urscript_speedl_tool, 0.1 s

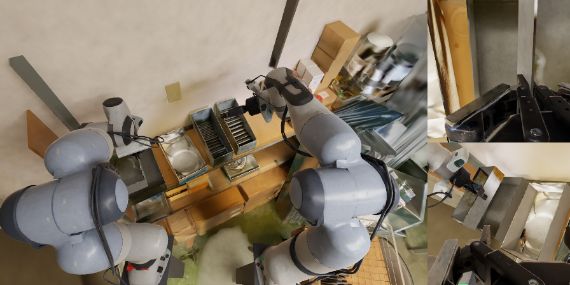R 62 766 612, -87 50 0, 38 65 65, 88. L -344 946 501, 1 99 -12, -90 -4 -43, 5. Camera 1117, 2 85 53, 100 -2 0

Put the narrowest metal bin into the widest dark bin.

speedl(in_tool([0.000, 0.000, 0.000, 0.00, 0.00, 0.00]), a=5) # right
rq_move(0) # right
speedl(in_tool([-0.017, -0.008, 0.064, -0.01, 0.10, -0.02]), a=5) # left
rq_move(254) # left
